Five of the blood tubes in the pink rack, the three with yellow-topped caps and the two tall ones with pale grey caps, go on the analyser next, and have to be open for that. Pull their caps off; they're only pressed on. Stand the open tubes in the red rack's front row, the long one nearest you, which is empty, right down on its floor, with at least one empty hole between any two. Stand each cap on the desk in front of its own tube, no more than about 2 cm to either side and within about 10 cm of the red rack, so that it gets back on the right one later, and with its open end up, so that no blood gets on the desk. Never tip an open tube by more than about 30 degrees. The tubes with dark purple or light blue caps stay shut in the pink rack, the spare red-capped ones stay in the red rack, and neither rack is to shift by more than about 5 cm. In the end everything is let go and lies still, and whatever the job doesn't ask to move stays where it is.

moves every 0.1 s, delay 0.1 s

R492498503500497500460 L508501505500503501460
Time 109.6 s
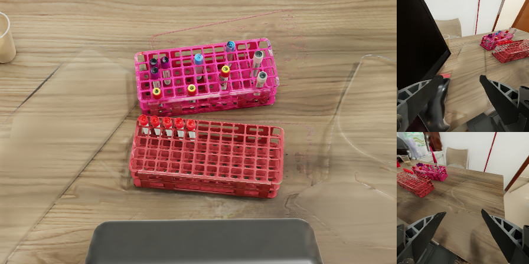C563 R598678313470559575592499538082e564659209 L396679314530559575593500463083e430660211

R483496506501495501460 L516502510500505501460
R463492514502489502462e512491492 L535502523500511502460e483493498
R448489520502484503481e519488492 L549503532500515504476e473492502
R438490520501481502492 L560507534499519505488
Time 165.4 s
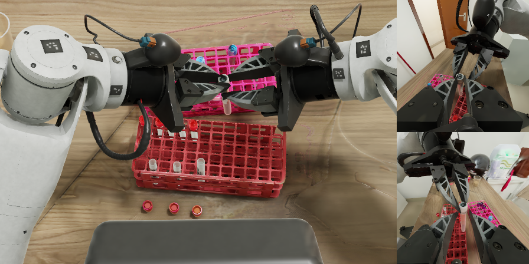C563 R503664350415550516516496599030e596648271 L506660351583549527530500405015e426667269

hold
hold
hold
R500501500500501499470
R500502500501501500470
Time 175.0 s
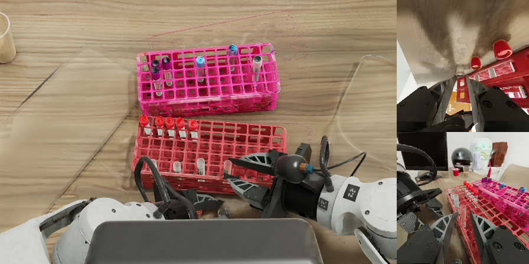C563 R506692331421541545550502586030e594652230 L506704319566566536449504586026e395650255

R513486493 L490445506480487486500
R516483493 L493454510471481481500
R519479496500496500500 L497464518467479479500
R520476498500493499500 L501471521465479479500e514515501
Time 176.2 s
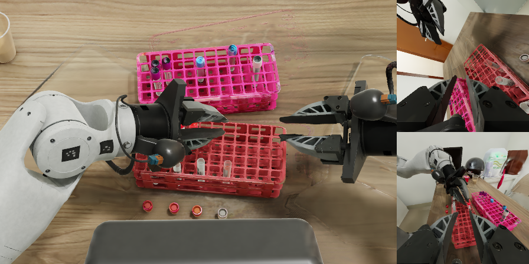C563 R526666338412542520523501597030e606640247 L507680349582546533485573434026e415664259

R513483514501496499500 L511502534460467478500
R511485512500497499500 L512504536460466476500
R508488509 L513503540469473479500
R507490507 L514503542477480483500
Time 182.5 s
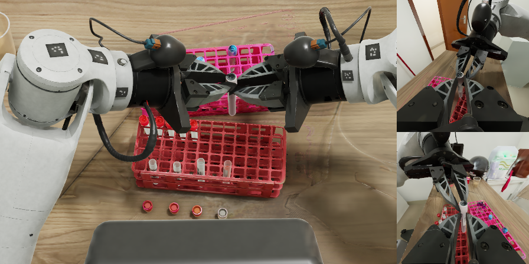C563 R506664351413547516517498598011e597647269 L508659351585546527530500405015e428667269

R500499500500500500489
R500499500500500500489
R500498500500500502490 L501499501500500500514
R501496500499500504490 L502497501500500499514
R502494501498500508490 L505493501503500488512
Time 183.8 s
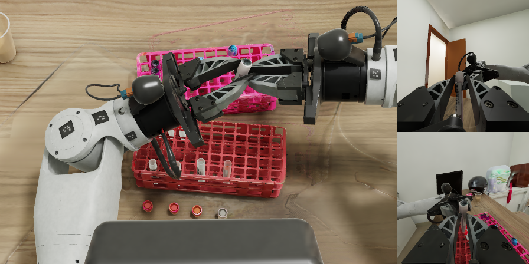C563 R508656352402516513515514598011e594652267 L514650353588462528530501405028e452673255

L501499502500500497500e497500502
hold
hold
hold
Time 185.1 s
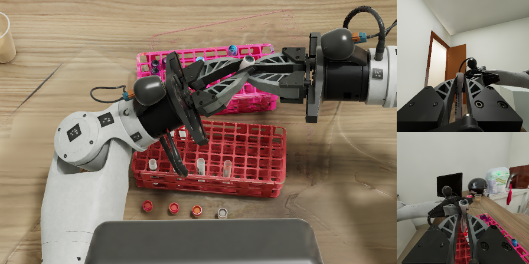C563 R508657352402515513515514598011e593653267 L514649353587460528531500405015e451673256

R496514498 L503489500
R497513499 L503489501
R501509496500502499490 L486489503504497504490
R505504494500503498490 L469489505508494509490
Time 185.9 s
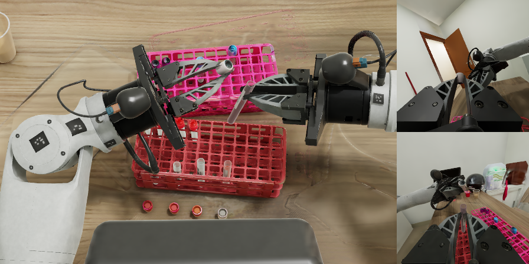C563 R512662346405522521523512596011e598650257 L506652348592491537536555425015e439672248

R513501485501505495490 L502526476536496541490
R513501485501505495490 L503525475536501541490
R512502484501506495490 L503524477536506539490
R512503484500506495490e504491471 L504523476535510538490
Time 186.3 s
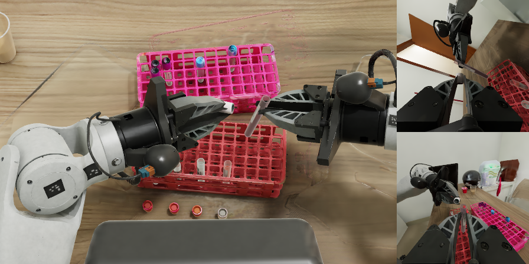C563 R517662340408528528532509594011e602646246 L508663340587526543489594467015e431671240

R510505483500506495490e502493471 L502525477535514536490
R509506484501506495490 L503523476534518535490
R503510484501505495490 L502525477533521533490e456485514
R499513487501506495490 L504523477533524531490e445478525
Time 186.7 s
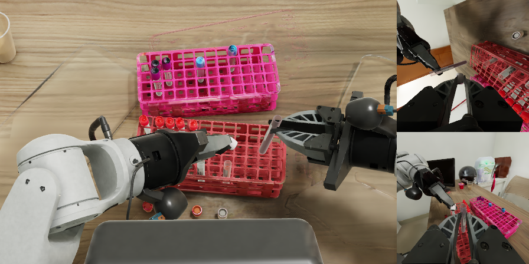C563 R520665334413534536540506592012e603643236 L509673331577547543441578521015e420667241

R494513490500506496490 L501528478534527532490
R491512493500505496490 L503526479534530531490
R490510496500504496490 L505534481532531529490e460467549
R489510497500504497490 L508541481531531527490e472469552
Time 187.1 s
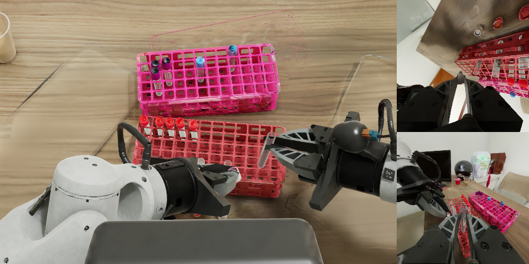C563 R517671331418539542547503588012e602643230 L512685323569561539437525573015e404658252

R491507499501503498490 L508549488520520518490
R493506499500502498490 L512549493509510508490
R496504500 L511537497503504503490
R497501500 L509523498
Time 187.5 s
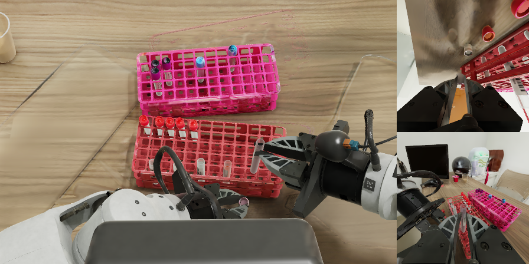C563 R515673331421541545550501587012e601644229 L515703319565566537451500587015e400653262

L505508501
L502502500
hold
hold
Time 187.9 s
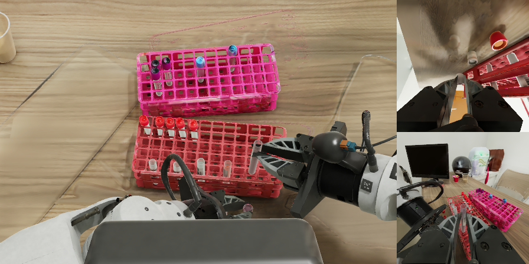C563 R514673331421541545550501587012e600644229 L516706319565566537451500587015e401655263

hold
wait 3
R500501500 L500501500
R500503501
R500505501 L500505500
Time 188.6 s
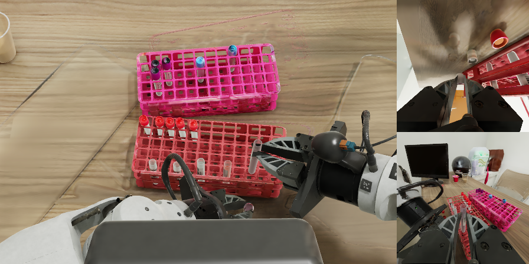C563 R514673331421541545550501587012e600644229 L516705319565566537451499587015e401655263

R501508501 L500507499
R501514500 L500509499
R501518500 L500510499
R501521500 L499511499
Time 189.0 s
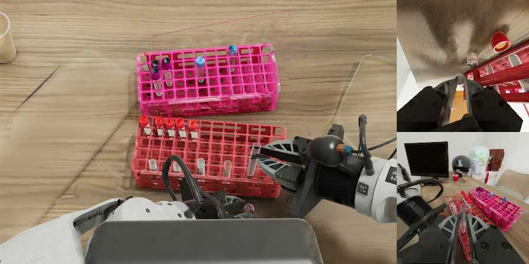C563 R514678331421541545550501587012e600645229 L517708320566565538451499587015e402655263

R501521500 L499510498
R501522500 L500509498
R501522500 L500508497
R501521501 L500506498
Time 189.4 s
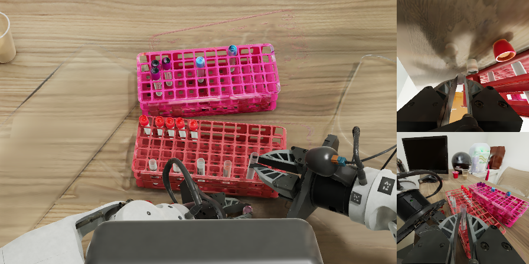C563 R514686331421541545550500587012e598647229 L517711320566565538451499587015e402655263

R501520501 L500504498
R501514500 L500503498
R501510500e494505497 L500502498
R501505500e495504497 L499502498
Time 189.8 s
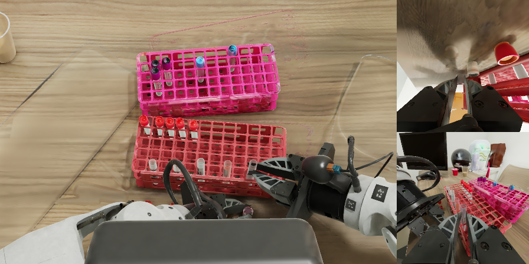C563 R514692331421541545550501587012e597648229 L517712320565566538451499587015e402656263

L499501498
R502500501
hold
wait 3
R501500500500501500519 L500500500500500500514
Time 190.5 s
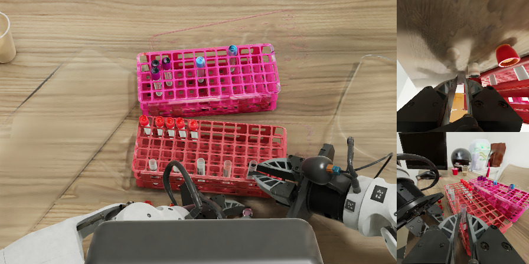C563 R514692331421541545550501587012e596649229 L516712319565566537451500587015e402655263

R501500499500501500519 L500500500500500500512
R506493495500500500515 L498491499500500500510
R512485492 L497481499
R531473489 L491461501
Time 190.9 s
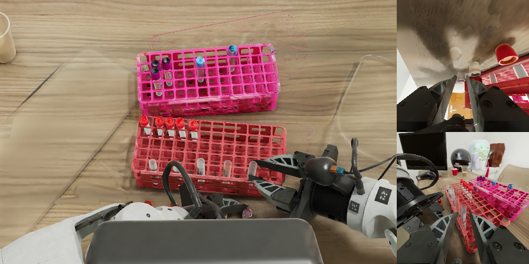C563 R517690330421541546550501586029e598646226 L516709318565566537451500587026e400654262

R545465487 L484446502
R552469495 L473449507
R551477501 L465461511
R539486504e501494494 L469478510
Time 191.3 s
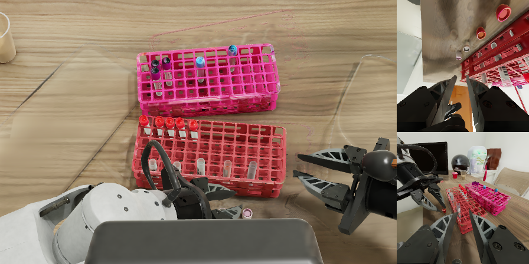C563 R536677328420540545549501587029e602637221 L507690319566566536451501587026e393647261

R525492503e499499496 L479486508e482475501
R511497501 L491494503e491486502
R504499501 L496497504
L500498502
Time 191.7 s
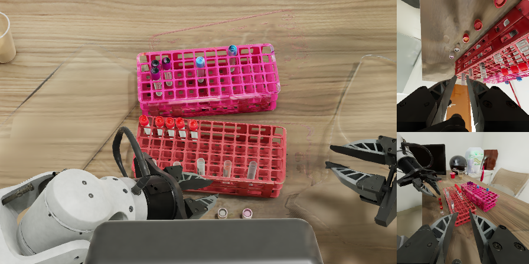C563 R542675329421541545550501587029e603636220 L501687320565566537451500587026e387639261

L500499502
L500499502
L500499502
hold
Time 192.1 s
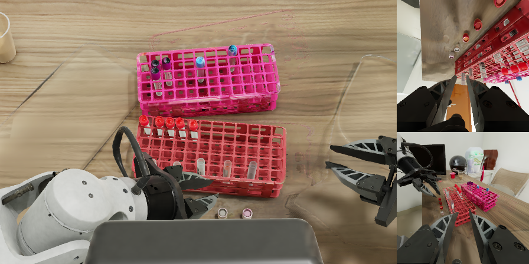C563 R542675329421541546550501587029e603636220 L501687320565566537451500587026e387639261

hold
hold
hold
hold
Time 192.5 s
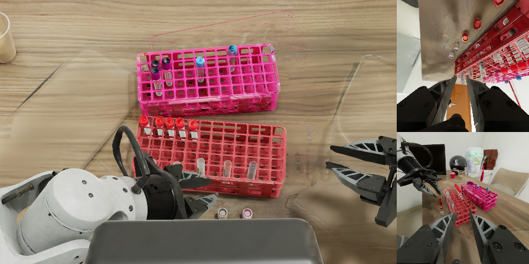C563 R542675329421541545550501586029e603636220 L501687320565566537451500587026e387639261

hold
hold
hold
hold
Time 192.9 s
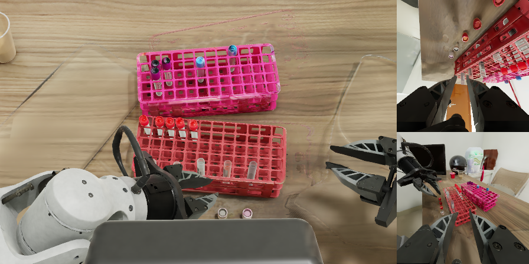C563 R542675329421541545550501586029e603636220 L501687320565566537451500587026e387639261

done
